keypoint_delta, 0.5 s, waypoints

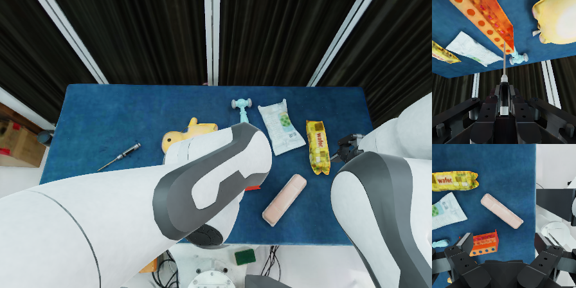R 271 516 136, 0 100 3, -8 3 -100, 85. L 80 617 263, 29 60 75, -93 -1 37, 11. Camera 834, 2 92 39, 100 -2 0

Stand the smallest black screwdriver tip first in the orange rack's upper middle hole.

L506517491521482504502481511
